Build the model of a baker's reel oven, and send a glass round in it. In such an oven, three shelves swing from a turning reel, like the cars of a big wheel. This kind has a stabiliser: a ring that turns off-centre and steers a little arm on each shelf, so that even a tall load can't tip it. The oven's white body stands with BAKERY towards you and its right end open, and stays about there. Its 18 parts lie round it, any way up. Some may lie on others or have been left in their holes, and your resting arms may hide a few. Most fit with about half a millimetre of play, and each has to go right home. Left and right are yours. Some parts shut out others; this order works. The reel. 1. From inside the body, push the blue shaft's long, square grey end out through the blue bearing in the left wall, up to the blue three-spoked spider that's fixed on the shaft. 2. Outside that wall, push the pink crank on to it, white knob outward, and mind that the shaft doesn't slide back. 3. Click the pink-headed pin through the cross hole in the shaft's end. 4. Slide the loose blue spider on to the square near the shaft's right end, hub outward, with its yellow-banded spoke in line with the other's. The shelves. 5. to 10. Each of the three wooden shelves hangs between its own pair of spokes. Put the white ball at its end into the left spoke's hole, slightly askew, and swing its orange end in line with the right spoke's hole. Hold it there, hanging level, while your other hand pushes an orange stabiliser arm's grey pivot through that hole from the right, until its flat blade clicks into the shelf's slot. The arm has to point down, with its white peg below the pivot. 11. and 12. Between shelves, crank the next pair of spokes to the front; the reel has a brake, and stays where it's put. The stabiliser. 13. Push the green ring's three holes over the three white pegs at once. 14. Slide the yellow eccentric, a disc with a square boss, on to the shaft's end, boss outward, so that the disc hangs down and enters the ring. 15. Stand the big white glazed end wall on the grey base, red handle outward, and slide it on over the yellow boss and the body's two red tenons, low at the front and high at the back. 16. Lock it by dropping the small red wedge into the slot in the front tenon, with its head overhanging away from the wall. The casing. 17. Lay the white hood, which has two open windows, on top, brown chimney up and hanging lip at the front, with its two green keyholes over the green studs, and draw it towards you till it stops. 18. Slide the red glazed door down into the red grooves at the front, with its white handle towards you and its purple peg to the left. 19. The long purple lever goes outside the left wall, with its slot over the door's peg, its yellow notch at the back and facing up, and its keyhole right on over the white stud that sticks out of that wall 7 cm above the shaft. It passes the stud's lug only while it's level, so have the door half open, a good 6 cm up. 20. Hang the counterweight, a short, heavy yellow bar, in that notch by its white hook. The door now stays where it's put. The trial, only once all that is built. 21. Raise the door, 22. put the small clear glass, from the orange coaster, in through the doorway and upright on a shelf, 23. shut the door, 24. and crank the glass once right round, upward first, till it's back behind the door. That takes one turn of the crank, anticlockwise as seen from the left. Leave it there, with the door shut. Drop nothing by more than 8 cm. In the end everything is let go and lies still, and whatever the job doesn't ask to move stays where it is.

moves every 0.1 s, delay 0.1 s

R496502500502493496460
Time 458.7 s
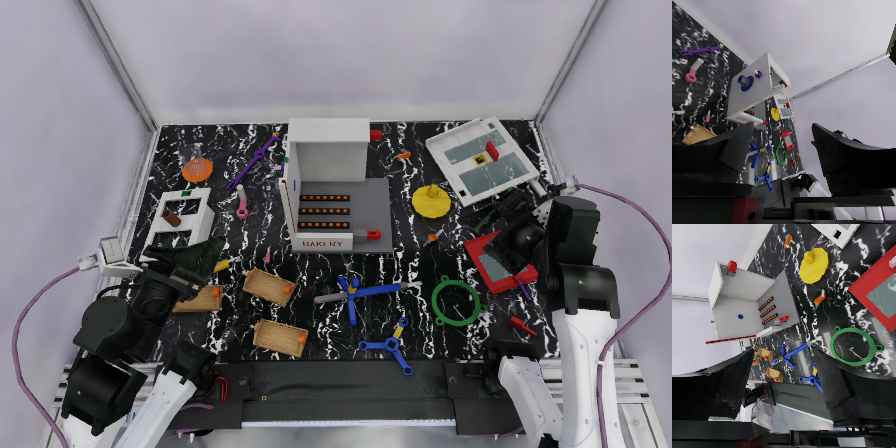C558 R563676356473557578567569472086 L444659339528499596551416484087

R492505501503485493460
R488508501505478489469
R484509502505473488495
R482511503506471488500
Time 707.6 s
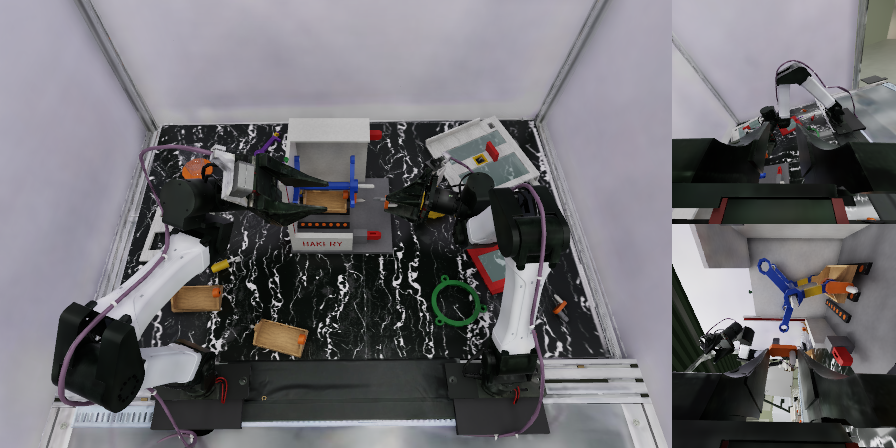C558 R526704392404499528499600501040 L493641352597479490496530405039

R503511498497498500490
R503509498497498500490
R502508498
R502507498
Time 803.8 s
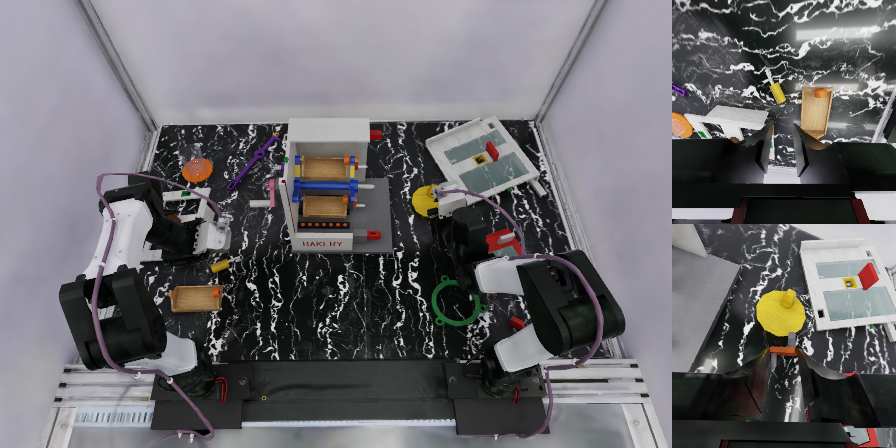C558 R562723392491542590595476520040 L421713360541591509499511401030

R488475509511484494490 L485512460493500510500
R485473510512481492490 L485513457492500511500
R481472510514478490490 L485514456492500511500
R483474508512481492490 L487512464492500509500
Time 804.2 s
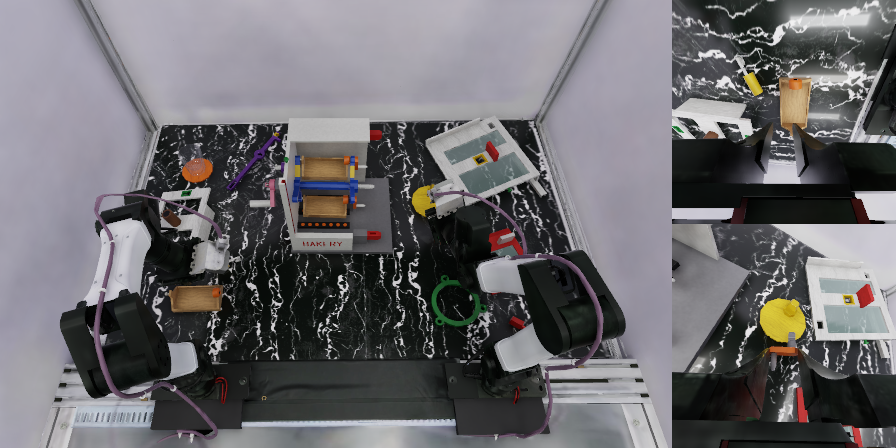C558 R560721393484538591590468530040 L417716349533594506500506400030

R480472509514479491490 L489509472493500508500
R479472508515478490490 L491507480494501506500
R476471509517475488490 L494507485495501504500
R474471509519473487490 L496505488496501503500
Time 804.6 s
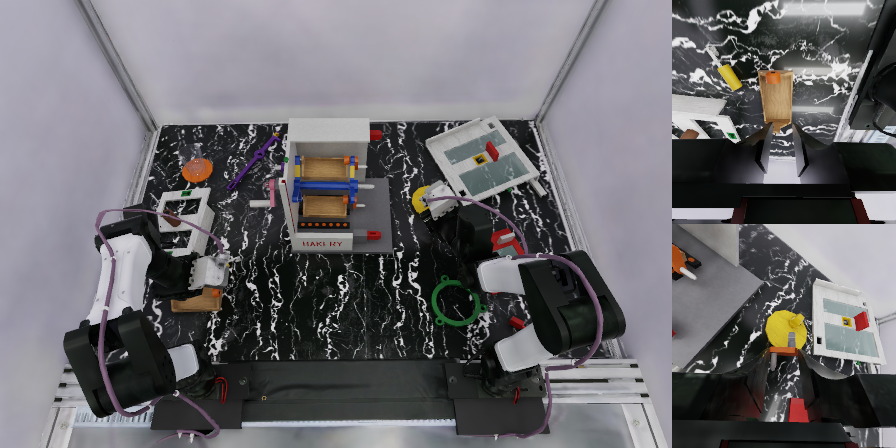C558 R556718394472533590581459541040 L415718342528596503501503400030

R473473508519473486490 L497502492497501502500
R473474507519473486490 L497502493497501502500
R472473506520473486490 L497502493497501502500
R473472506521473487490 L497503493497501502500
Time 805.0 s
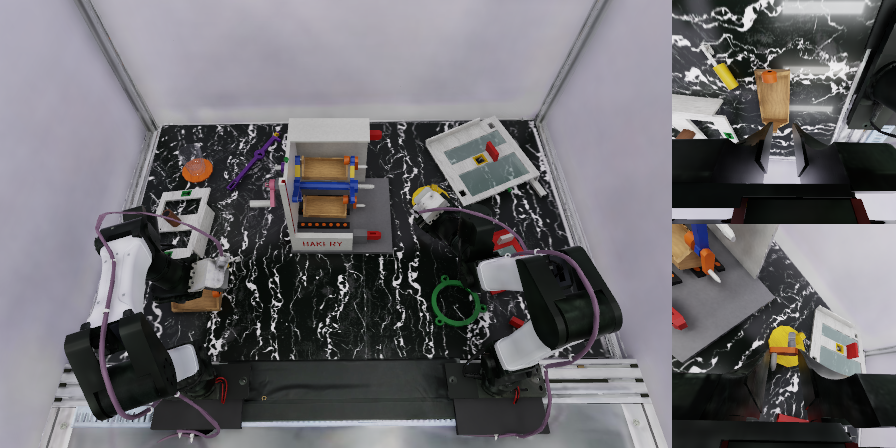C558 R551715396457528586566445551040 L415718341528596503502502400030

R472474505522474487490 L497503493497501502500
R472476503522474487490 L497502493497501502500
R472476501523474487490 L498501495
R472475499524474488490 L499500497
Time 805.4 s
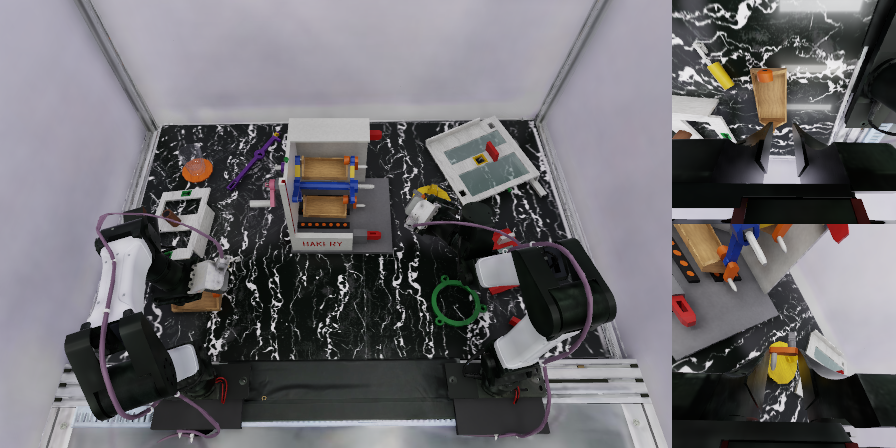C558 R545712397443522579548431554040 L415719340527596501501500400030

R473474497525474488490
R473475496525475489490
R474476494525475489490
R474477493525475490490
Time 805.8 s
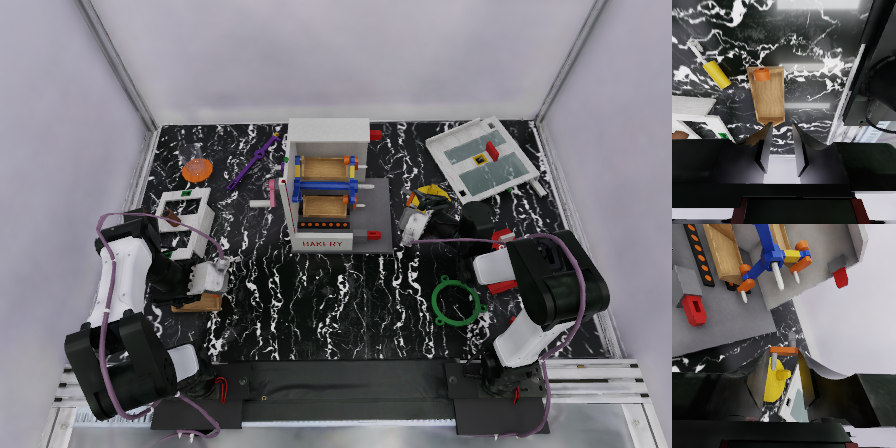C558 R540710396430516570530418549040 L414719339526597499501499400030

R475479491525476490490
R476480489526476491490
R477481487526477491490
R478482486526477492490
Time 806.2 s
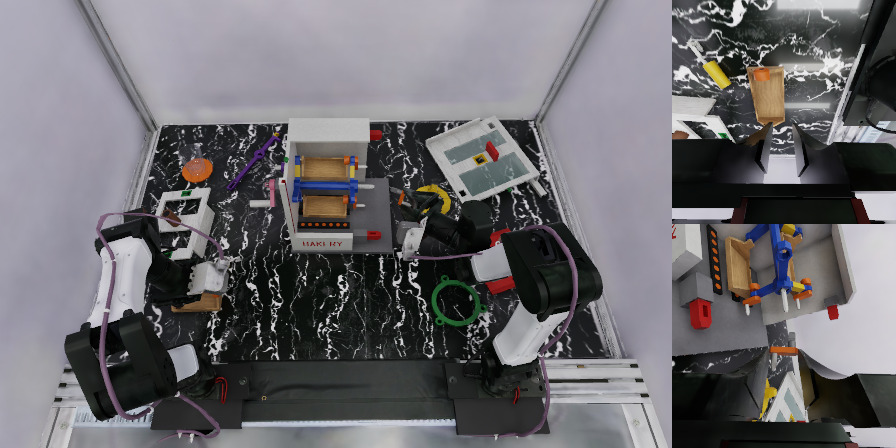C558 R534707395420511558514408537040 L414719339526597499501499400030

R480483486524478493490
R482485487523480494490
R487488489518484495490
R489490489516486496490
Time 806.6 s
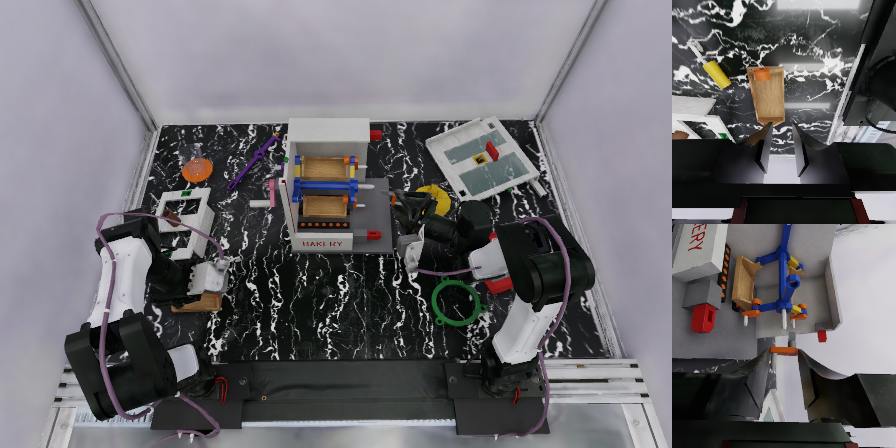C558 R529705392412507546504402521040 L414719339526597499501499400030

R490492489515486496490
R491493490513487497490
R491495490513487497490
R491496489513487497490
